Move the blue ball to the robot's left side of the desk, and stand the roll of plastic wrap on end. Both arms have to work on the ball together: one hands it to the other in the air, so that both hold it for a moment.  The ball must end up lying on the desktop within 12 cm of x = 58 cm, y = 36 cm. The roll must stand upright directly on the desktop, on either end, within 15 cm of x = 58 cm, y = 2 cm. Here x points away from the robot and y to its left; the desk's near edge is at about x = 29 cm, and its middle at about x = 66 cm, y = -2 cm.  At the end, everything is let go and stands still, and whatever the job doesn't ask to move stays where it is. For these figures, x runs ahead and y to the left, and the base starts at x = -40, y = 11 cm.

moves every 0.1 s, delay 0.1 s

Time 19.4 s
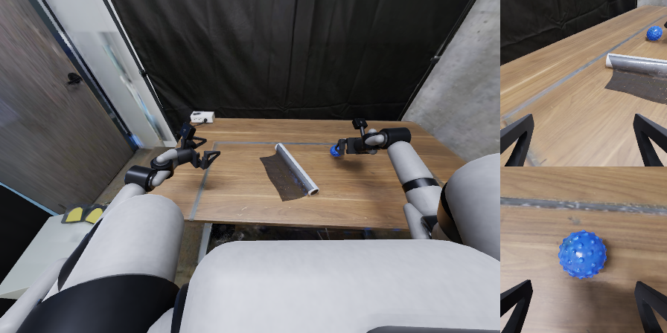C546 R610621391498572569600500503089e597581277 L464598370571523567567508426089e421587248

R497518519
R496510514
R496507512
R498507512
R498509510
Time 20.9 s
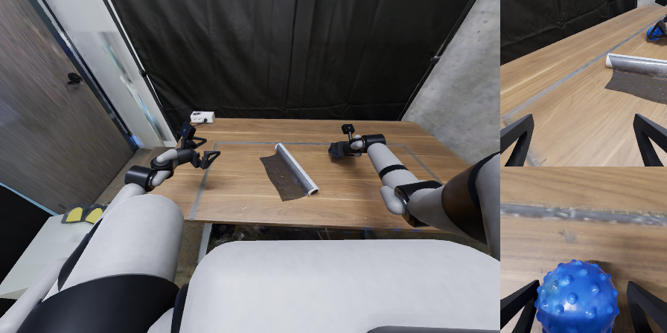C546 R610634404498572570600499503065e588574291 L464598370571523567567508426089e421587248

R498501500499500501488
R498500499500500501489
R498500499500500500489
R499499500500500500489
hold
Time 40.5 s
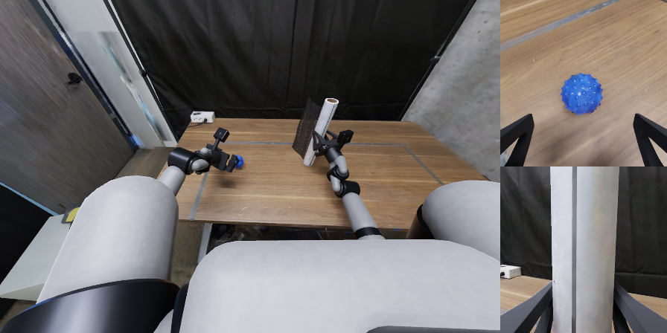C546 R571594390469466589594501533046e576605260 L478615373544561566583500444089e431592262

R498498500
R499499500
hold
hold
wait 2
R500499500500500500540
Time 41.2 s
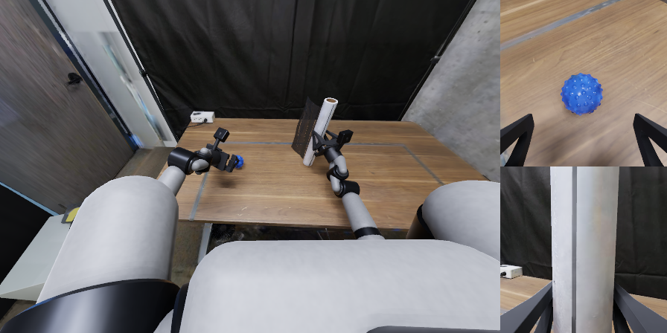C546 R570593390469466589594501534046e576605260 L478615373544561566583500444089e431592262

R500499500500500500540
R500499500500500500534
R500499500500500500514
hold
hold
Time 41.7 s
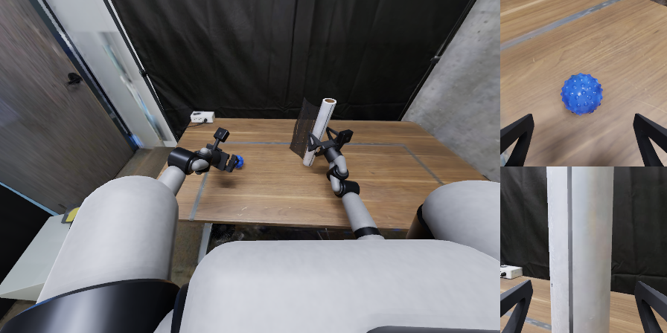C546 R570593390469466589594501534089e576605260 L478615373544561566583500444089e431592262

hold
hold
R505498487499500499500
R510497473498500499500
R515500465496500499500
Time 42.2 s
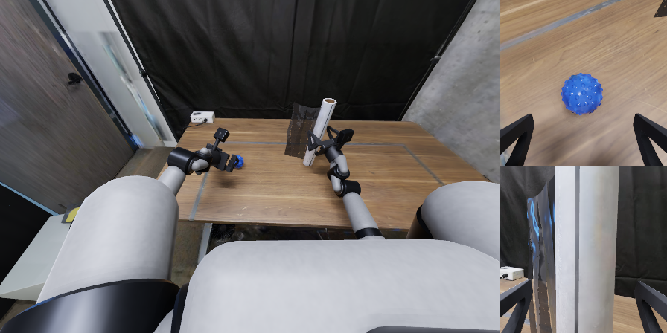C546 R570590387467465588594499535089e577605258 L478615373544561566583500444089e431592262

R516509464494500499500
R511507473495501500500
R519504482496500500500
R530502486495499500500
R529501489496499499500
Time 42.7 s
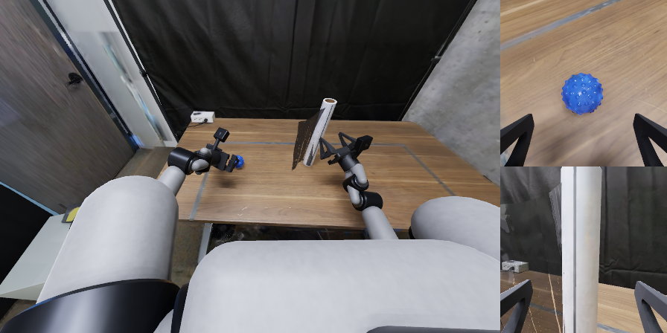C546 R579590374467469589594500535089e582605244 L478615373544561566583500444089e431592262

R523501498497498499500
R527502506496498500500
R538503510496499500500
R525496509
R522497508498499500500
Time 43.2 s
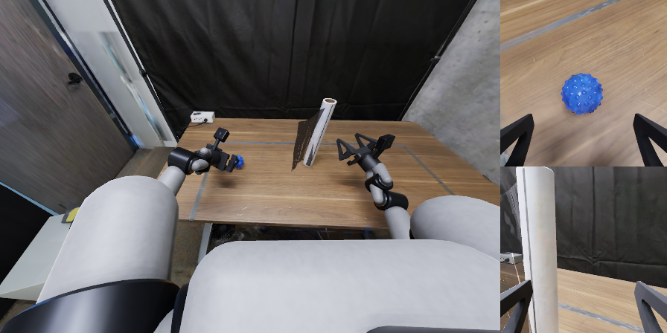C546 R594590375465474590593500536089e588602245 L478615373544561566583500444089e431592262

R523499507
R526499507497499499500
R520498506
R516498505
R510500503
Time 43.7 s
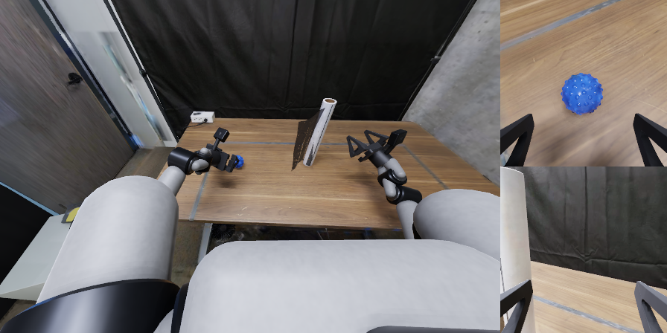C546 R604590378463476590592499538089e592599249 L478615373544561566583500444089e431592262

R509500503
R510499503
R510497502499499500500
R510497502
R510498502
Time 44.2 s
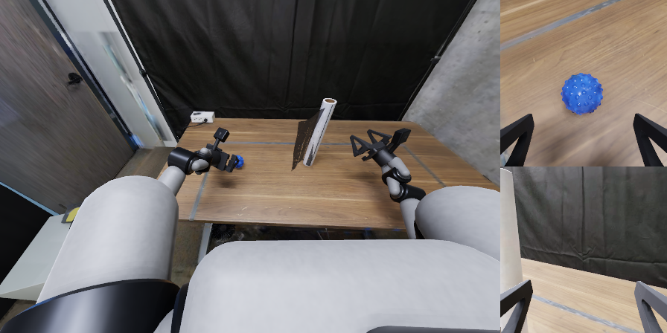C546 R608590379462477590592499539089e593598252 L478615373544561566583500444089e431592262

R509499502
R507498501
R505497501
R503498500
R502499500
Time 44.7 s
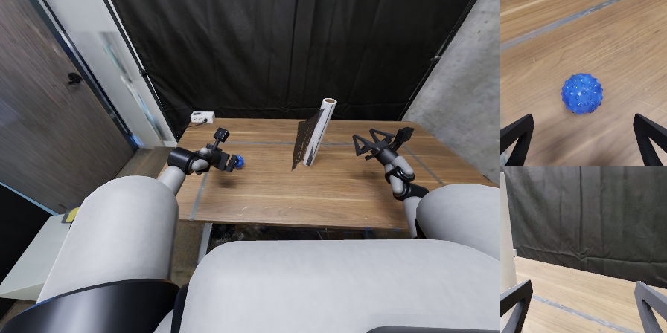C546 R610590380461478590592499539089e594597253 L478615373544561566583500444089e431592262

R502499500
R502499500
R502499500
hold
hold
hold
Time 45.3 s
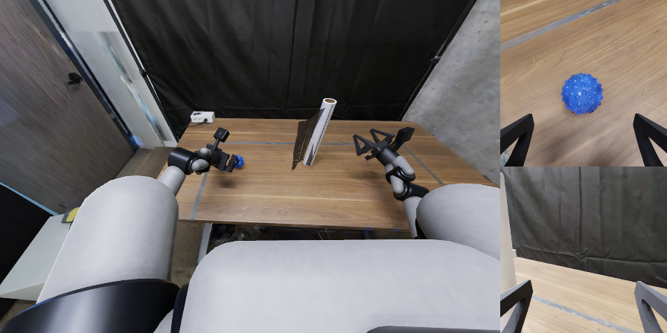C546 R610590380462477590592500539089e594597253 L478615373544561566583500444090e431592262

hold
hold
hold
hold
hold
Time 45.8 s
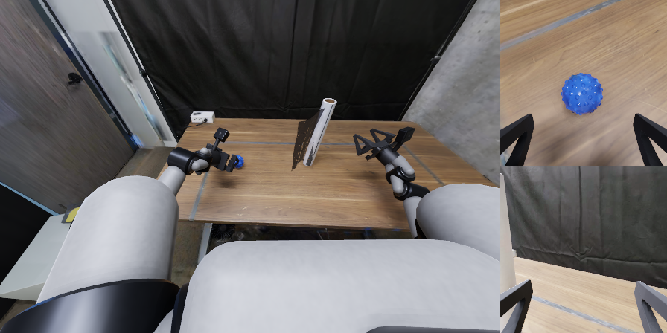C546 R610590380462477590592500539089e594597253 L478615373544561566583500444090e431592262

hold
hold
hold
hold
hold
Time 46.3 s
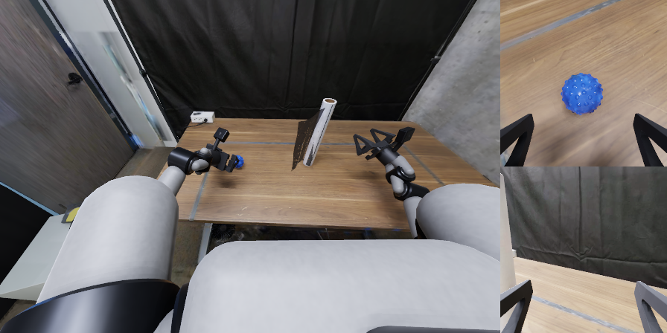C546 R610590380462477590592500539089e594597253 L478615373544561566583500444090e431592262

done
